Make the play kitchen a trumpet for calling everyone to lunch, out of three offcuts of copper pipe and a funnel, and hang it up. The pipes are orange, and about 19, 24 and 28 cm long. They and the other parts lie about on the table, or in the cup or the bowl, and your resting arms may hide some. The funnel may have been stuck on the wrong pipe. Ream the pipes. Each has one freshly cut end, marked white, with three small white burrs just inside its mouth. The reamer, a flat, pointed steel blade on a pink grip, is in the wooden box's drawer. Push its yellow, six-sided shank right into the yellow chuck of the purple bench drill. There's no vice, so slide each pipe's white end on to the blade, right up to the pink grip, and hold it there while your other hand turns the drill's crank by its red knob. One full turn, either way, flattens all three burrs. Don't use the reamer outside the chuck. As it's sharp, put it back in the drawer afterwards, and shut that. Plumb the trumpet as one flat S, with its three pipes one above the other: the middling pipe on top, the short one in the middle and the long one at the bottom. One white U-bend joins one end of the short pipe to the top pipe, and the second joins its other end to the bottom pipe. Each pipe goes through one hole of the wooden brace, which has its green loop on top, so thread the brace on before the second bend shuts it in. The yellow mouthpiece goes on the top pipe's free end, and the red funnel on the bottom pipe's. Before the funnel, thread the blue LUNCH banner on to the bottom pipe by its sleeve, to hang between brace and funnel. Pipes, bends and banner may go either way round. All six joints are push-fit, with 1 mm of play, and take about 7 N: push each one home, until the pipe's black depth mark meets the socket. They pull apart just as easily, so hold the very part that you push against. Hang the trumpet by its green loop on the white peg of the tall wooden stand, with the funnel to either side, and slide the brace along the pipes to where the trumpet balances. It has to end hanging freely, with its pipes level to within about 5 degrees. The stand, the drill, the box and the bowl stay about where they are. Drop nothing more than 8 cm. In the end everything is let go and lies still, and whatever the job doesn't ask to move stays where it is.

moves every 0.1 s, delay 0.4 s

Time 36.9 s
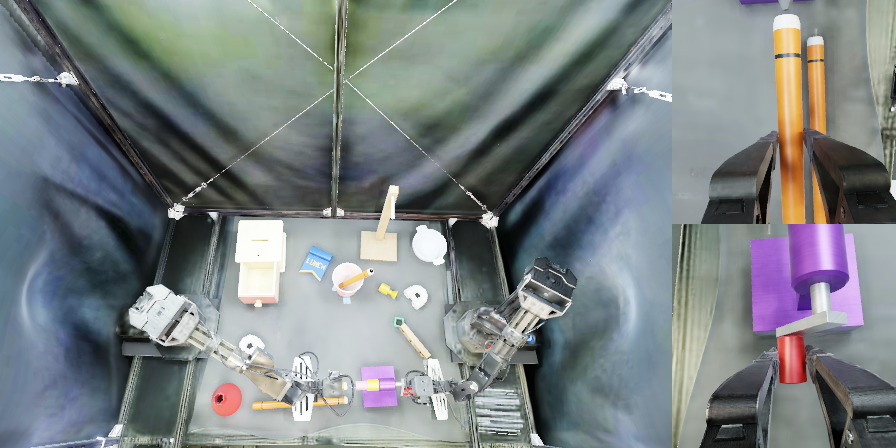C563 R557788263436577500497498600017 L493781264531595508505506400020

R497502503 L501499500
R498502503
R498502502
R497502503
R497502503
R497502503
R497502503 L501499500
R498502502 L503499500500499500490
R498502503 L505499500
R498502503 L506501501
R497502503 L507501501
R497502503 L508501501
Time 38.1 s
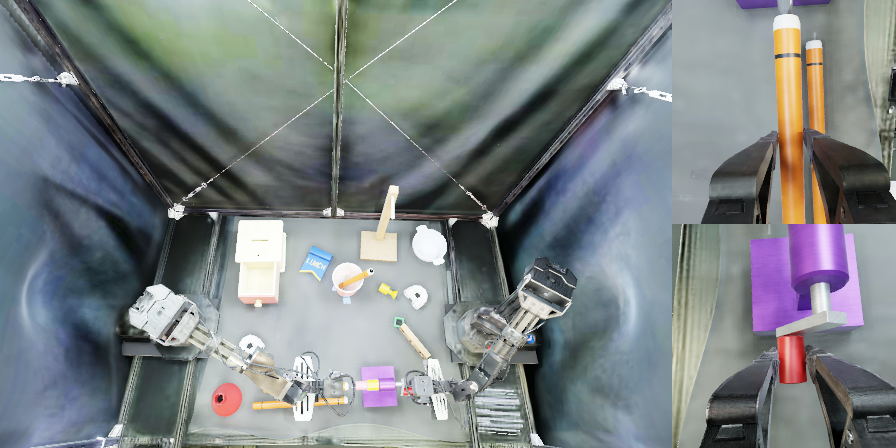C563 R557788263436577500497498600017 L494780264532595507505506400020

R497502503 L509501500
R498502503 L509500500
R497502503 L508500500
R497502503 L508500500
R497502503 L505500499
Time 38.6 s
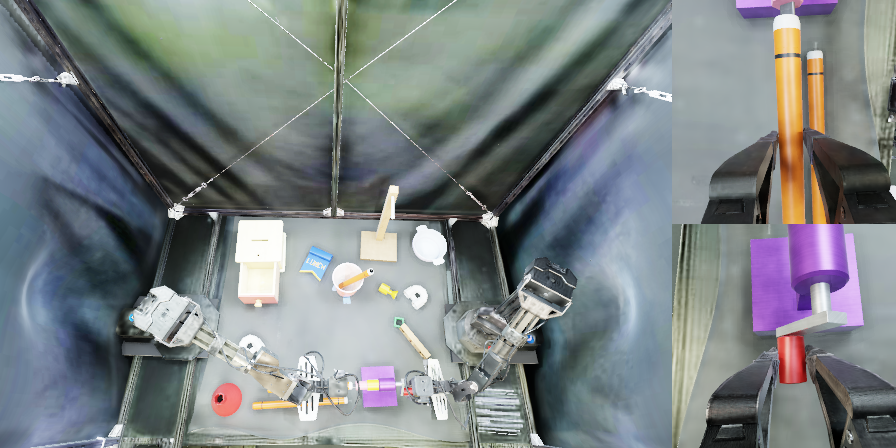C563 R557788263436577500497498600017 L497781265532595507506506400020

R497502503 L500500500
R497502503 L500500500500500500490
R498503503
R498502503
R498500499
